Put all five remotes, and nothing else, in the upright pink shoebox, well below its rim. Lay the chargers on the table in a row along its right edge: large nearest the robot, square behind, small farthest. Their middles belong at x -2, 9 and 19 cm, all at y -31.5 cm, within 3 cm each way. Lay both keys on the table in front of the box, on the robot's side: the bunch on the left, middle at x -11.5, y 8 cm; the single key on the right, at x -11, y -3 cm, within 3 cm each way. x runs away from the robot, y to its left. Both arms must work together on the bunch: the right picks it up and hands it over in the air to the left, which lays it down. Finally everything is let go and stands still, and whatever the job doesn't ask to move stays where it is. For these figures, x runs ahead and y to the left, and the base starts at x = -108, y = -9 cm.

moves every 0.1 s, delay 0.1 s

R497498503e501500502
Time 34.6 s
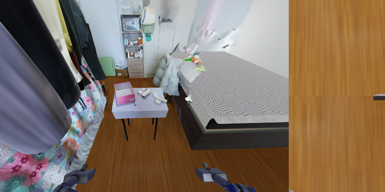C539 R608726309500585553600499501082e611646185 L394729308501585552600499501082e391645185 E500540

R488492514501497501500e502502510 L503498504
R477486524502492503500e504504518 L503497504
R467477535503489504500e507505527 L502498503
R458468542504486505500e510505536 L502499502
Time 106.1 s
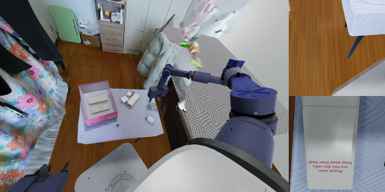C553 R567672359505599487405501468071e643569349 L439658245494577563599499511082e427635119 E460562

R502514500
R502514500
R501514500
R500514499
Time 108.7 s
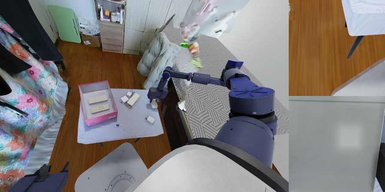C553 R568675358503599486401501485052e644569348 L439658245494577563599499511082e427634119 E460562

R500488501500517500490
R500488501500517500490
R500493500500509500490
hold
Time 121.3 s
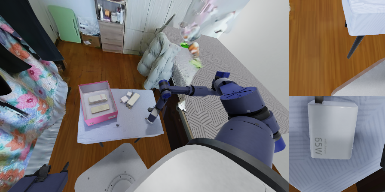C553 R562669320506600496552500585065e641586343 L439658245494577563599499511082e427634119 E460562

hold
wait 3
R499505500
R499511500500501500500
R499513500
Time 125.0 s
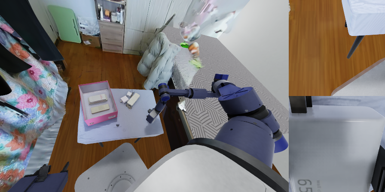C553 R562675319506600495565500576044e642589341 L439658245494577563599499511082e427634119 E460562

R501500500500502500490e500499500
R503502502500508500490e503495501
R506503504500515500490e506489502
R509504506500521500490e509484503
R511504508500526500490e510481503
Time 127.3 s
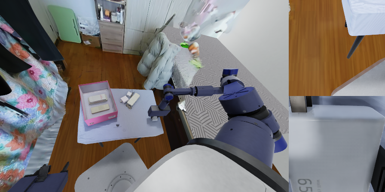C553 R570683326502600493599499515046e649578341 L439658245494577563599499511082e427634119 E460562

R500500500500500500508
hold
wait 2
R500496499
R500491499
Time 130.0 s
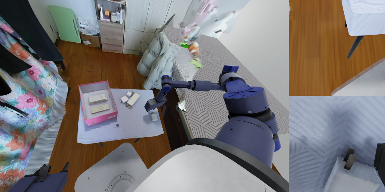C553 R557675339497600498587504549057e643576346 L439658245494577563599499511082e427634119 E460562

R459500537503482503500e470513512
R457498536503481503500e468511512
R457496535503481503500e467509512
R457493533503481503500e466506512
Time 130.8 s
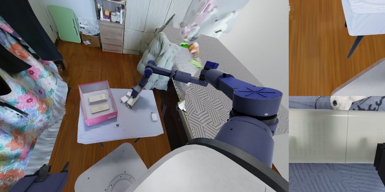C553 R524671367489599503547503588057e618583355 L439658245494577563599499511082e427634119 E460562

R475491516503489501500e478499506
R482493511502492501500e484498504
R490496506501495500500e490499503
R496498502e495500501
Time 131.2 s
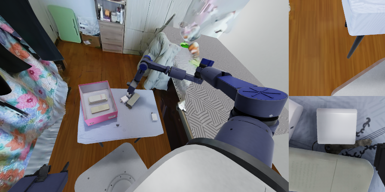C553 R515668373487599505534500594057e610583357 L439658245494577563599499511082e427634119 E460562

hold
hold
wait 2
R500506500
R500512501
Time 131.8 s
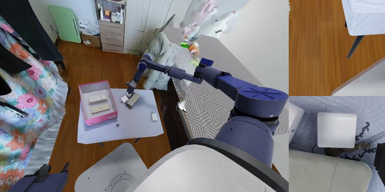C553 R514668374487599505533500594057e609583357 L439658245494577563599499511082e427634119 E460562

R500513501
R501513501
R501513501500501500500
R501514501
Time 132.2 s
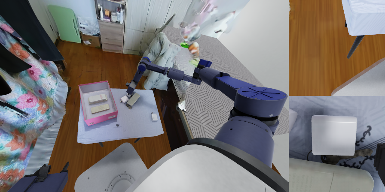C553 R514673374487599505533500594057e608584357 L439658245494577563599499511082e427634119 E460562

R500514500
R500513500
R500513499
R501512500
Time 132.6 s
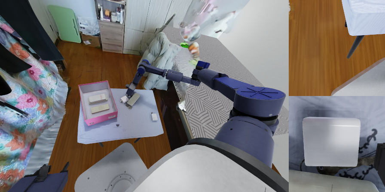C553 R514678375487599505534500594057e607587356 L439658245494577563599499511082e427634119 E460562

R500509500
R500507499
R500504499
R500502500
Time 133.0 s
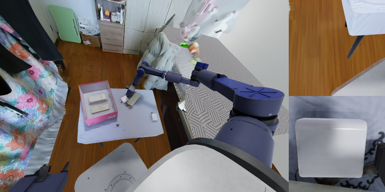C553 R514681375487599505534500594057e607588355 L439658245494577563599499511082e427634119 E460562

R500501500500500500473
R500501500500500500473
R500501500499500500485
R501501500499500500492
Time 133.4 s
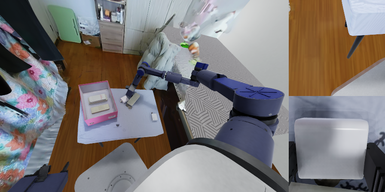C553 R514682375487599505534500594039e607588355 L439658245494577563599499511082e427634119 E460562

R500500500500500500492
R500500500500500500492
R500497500
R500494500
R500491500
R500489500
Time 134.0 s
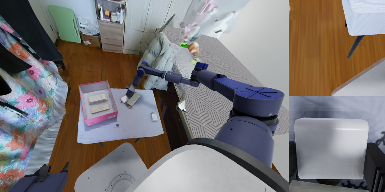C553 R514681374487599504533500594039e607588355 L439658245494577563599499511082e427634119 E460562

R501488500
R500487500500502500490
R500487501500505500490
R500487501500508500490
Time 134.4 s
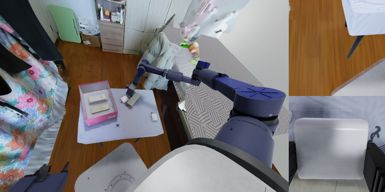C553 R514676374487599504535500594039e608586356 L439658245494577563599499511082e427634119 E460562

R500488500500508500490
R500488500500508500490
R500493501500505500490
R500497501
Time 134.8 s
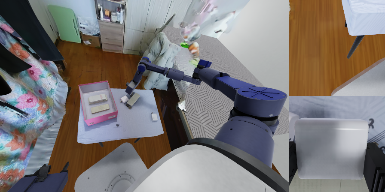C553 R514671373488599505546501589039e608585357 L439658245494577563599499511082e427634119 E460562

hold
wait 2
R502501500500501500490e501500500
R509503502500505500490e506498500
R518504504500511499490e513496499
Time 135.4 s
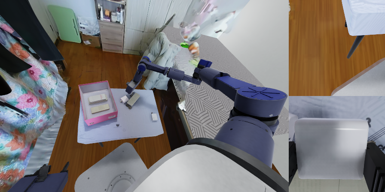C553 R515671374488599506548501588039e609584357 L439658245494577563599499511082e427634119 E460562

R527506505500515499490e520494498
R534508505500518500490e526491497
R540508505500521500490e530489496
R544507505500523499490e531488495
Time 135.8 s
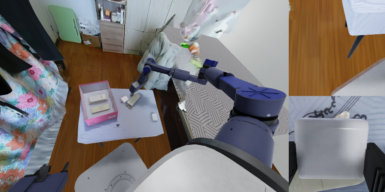C553 R526673377490599509568500573039e617581356 L439658245494577563599499511082e427634119 E460562

R546507504500524499490e531486494
R546506501500524500490e531484493
R546505500500523500490e531484492
R543504499500521500490e527485492
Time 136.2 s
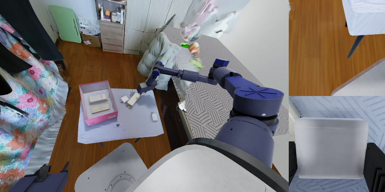C553 R545675378494599512590500544039e630575354 L439658245494577563599499511082e427634119 E460562

R537503498500519500490e523485493
R531502497500516500490e518487494
R523501497500512500490e514491495
R514501498500507499490e508495497
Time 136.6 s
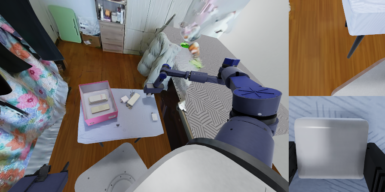C553 R559676377497599514598500519039e639569351 L439658245494577563599499511082e427634119 E460562

R506500500e503498499
hold
hold
hold
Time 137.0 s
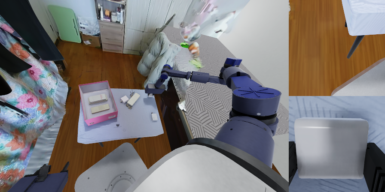C553 R562676377498599514599499515039e641569350 L439658245494577563599499511082e427634119 E460562

hold
R501506499
R500511499
R500512499
R500512500
R500507500
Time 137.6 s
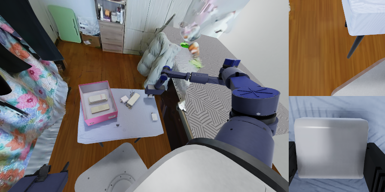C553 R562680377499599514599499514039e640570350 L439658245494577563599499511082e427634119 E460562

R500504499
R500505500
R500504500500500500515
R500501499500500500515
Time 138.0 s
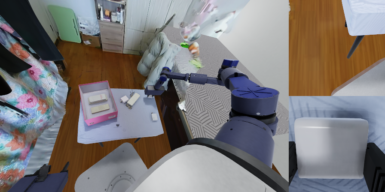C553 R562682377499599514599499514042e640571350 L439658245494577563599499511082e427634119 E460562

R500500499500500500509
hold
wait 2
R500496500
R500491500
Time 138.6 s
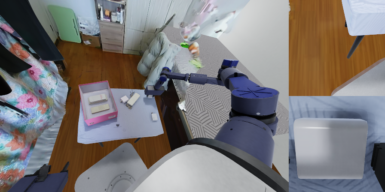C553 R562682377499599514599499514053e640571350 L439658245494577563599499511082e427634119 E460562

R500489500
R500490500
R500490500500501500500
R500489501500503501500
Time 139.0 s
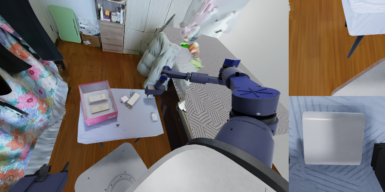C553 R562678376499599514599499515053e640569350 L439658245494577563599499511082e427634119 E460562

R500489501499509501518
R501489500499513500518
R500494500499508500507
hold
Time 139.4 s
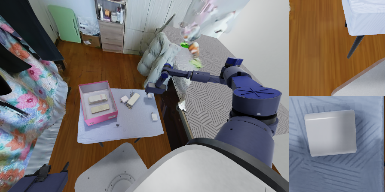C553 R562674376500599513600500502071e641568350 L439658245494577563599499511082e427634119 E460562

hold
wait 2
R495500499500501500500e496504501
R483500497500505500500e487513504
R467500493499511500500e475523507
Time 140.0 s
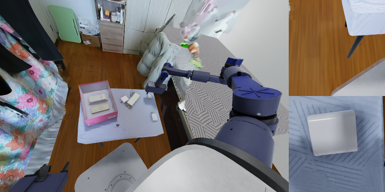C553 R561673377500599513600500498071e639569351 L439658245494577563599499511082e427634119 E460562

R454498488499515500500e463532508
R447496484499517501500e457537506
R445494480498519501500e453538503
R447492478498520501500e452536500
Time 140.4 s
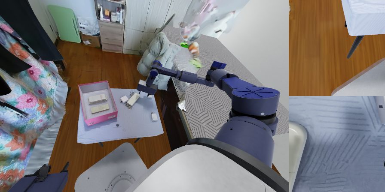C553 R542672372503599511597500474071e625582353 L439658245494577563599499511082e427634119 E460562

R454491478498518501500e456532497
R466492481498515500500e465524495
R480495488499509500500e478515496
R492498495e492506498
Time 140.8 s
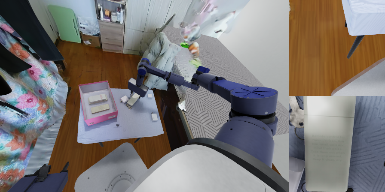C553 R525668363504600508588500452071e609593352 L439658245494577563599499511082e427634119 E460562

R498500498
hold
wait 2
R501506501
R501512501
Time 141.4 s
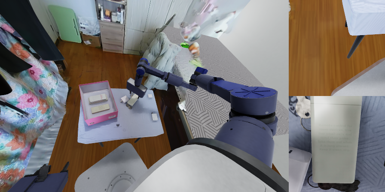C553 R524668363504600508587500450071e607595352 L439658245494577563599499511082e427634119 E460562

R502514501501501500500
R503513502
R503513502
R502513502
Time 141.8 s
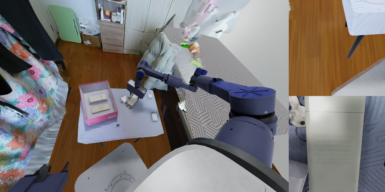C553 R525673364504600509586501449071e608596351 L439658245494577563599499511082e427634119 E460562

R501514501501500499500
R500514500
R500513499
R500513499
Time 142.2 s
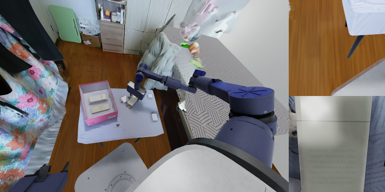C553 R525679365505599510586500449071e608598350 L439658245494577563599499511082e427634119 E460562

R500510499
R500507499
R500504499
R500502499
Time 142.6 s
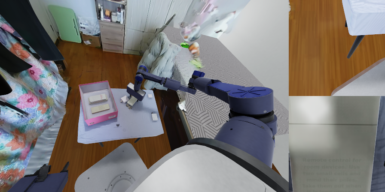C553 R526682365505599510586500449071e608599349 L439658245494577563599499511082e427634119 E460562

R500501500500500500471
R500501500500500500471
R500501499500500500483
R500501500500500500491
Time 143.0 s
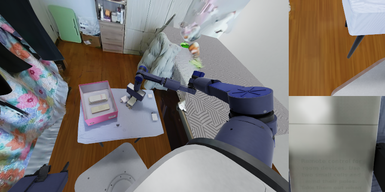C553 R525682365505599510586500449052e608600349 L439658245494577563599499511082e427634119 E460562

R500500500500500500491
R500500500500500500491
R500497500
R500493500
R500489500
R500487500
R500487501
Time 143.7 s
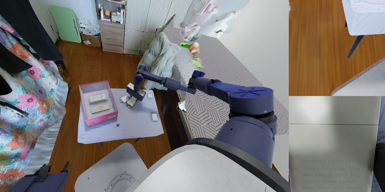C553 R525680363506599510586500450052e607599349 L439658245494577563599499511082e427634119 E460562

R500487501500502500490
R500486501500505500490
R500486501500506500490
R500486500500505500490
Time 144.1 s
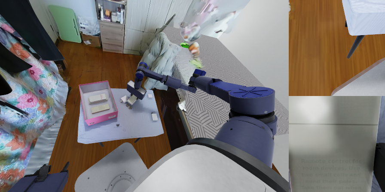C553 R525675364506599509584500446052e607597350 L439658245494577563599499511082e427634119 E460562

R501486500500505500490
R500486500500506500490
R500487501500506499490
R500487501500505499490
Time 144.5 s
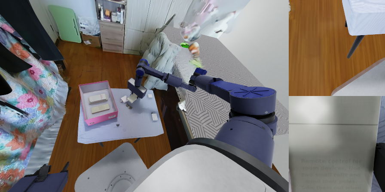C553 R526669364507599509579500439052e607596351 L439658245494577563599499511082e427634119 E460562

R500486500501505500490
R500486500501506500490
R500486501500506500490
R499486501500505500490
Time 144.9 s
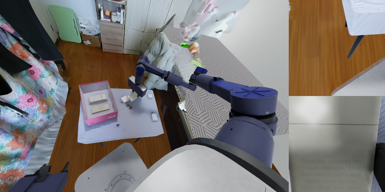C553 R526663364509599509574500432052e606595352 L439658245494577563599499511082e427634119 E460562

R499486500500505500490
R500487500500506500490
R501487501500506500490
R500486501500505499490
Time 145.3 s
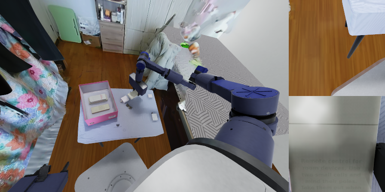C553 R526657364509599508568499427052e605593353 L439658245494577563599499511082e427634119 E460562

R499486500500505499490
R500486500501506500490
R500486500501506500490
R500487500500505500490
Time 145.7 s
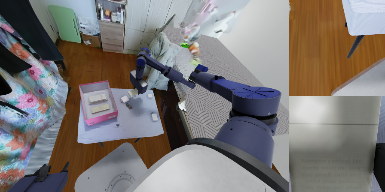C553 R526652364511599508561499421052e604592354 L439658245494577563599499511082e427634119 E460562

R500487501500505500490
R500492501500503500490
R500497500
hold
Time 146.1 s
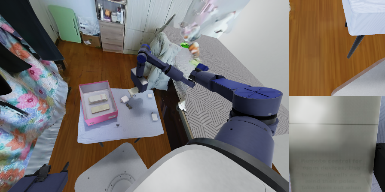C553 R526648364511599507557499418052e603591355 L439658245494577563599499511082e427634119 E460562

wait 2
R494501499500501500490e494501500
R478504495499503501490e480505499
R458508489497504502490e462508497
R441510482497505502490e445508494
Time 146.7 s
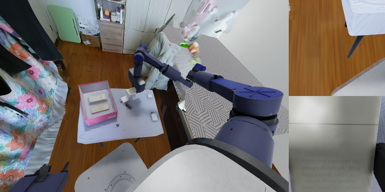C553 R520648362511599505555499416052e596592354 L439658245494577563599499511082e427634119 E460562

R429509474498506501490e432506490
R423507465498505500490e424502485
R423504459499504499490e422497479
R427500456501503499490e425492475
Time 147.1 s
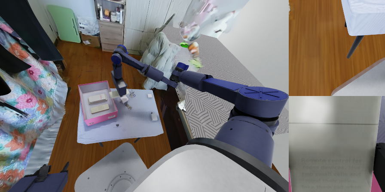C553 R491652351510599501547496412052e569594349 L439659245494577563599499511082e427634119 E460562

R435497456502502499490e432488473
R447496461503502498490e443486473
R462496469503501498490e458488477
R478497480e476493486
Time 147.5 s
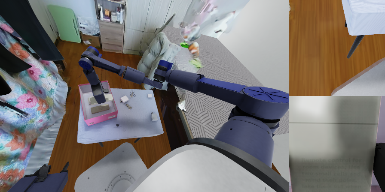C553 R466652334513599504543498410052e544590339 L439659245494577563599499511082e427634119 E460562

R491498492e491497495
R498499499
hold
hold
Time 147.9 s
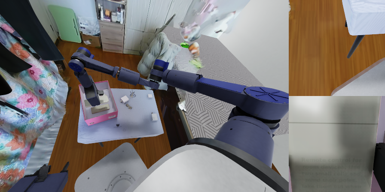C553 R462651330513599505543499410052e538588336 L439659245494577563599499511082e427634119 E460562

hold
R500506500
R501512500
R501514500
R500514500
R500514499e501513492
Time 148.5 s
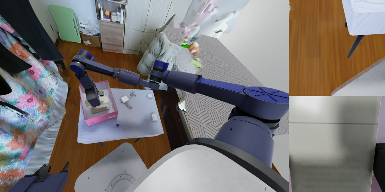C553 R462655331513599505543499410052e539589335 L439659245494577563599499511082e427634119 E460562

R501514499e502515491
R501515499
R500514500
R500514499
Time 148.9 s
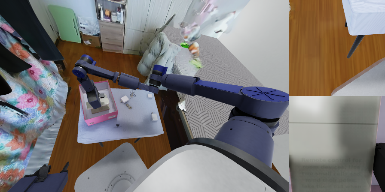C553 R462661332513599505543499409052e539594333 L439659245494577563599499511082e427634119 E460562

R500514499
R500514500
R501514500e502511492
R501514499e502512492
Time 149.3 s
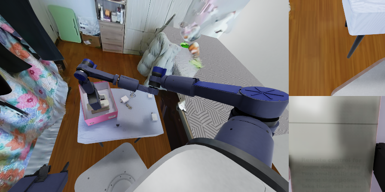C553 R462667332513599506543499409052e539595331 L439659245494577563599499511082e427634119 E460562

R500515499
R500514499
R501514499
R500514499
